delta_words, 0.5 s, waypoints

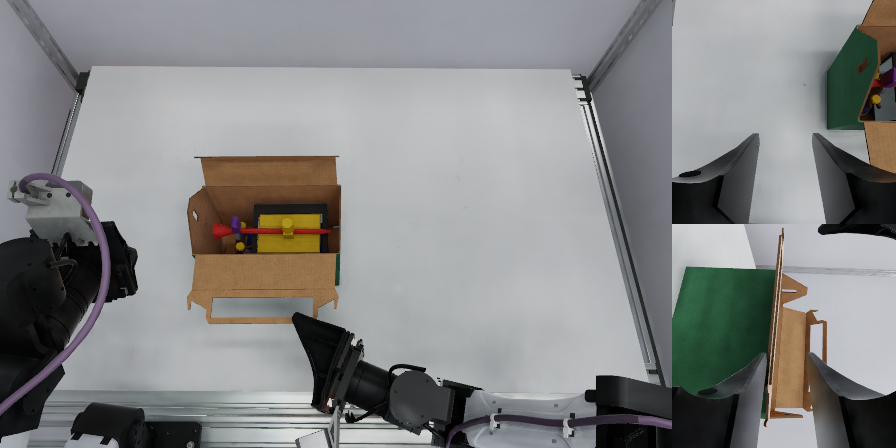R -44 673 146, -92 7 39, -7 -100 3, 35. L -305 626 237, -3 53 85, 100 0 3, 40. Camera 860, 0 91 42, 100 0 0

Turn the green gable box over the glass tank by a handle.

R left 2 down 14 away 13 tipnear 3 ccw 1 tipright 2 open 1 L right 0 tipaway 0 open 1
